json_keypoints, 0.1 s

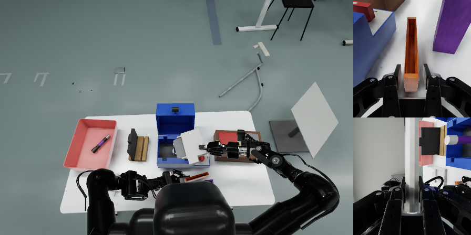R 354 -117 289, 20 95 -24, -6 -23 -97, 19. L 266 -60 22, 21 -84 -51, -97 -25 1, 37. Camera 32 2 1157, 49 -1 -87, -3 -100 -1
{"right": {"points": [329.6, -230.7, 318.6, 355.2, -112.3, 308.5, 352.8, -121.5, 270.5]}, "left": {"points": [241.4, 40.7, 83.0, 238.6, -66.6, 22.3, 293.8, -52.5, 21.5]}}

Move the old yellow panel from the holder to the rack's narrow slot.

{"right": {"points": [329.5, -230.8, 318.5, 354.5, -114.6, 299.2, 353.2, -119.4, 279.3]}, "left": {"points": [237.4, 57.9, 93.1, 234.1, -49.7, 32.7, 290.6, -35.1, 31.7]}}
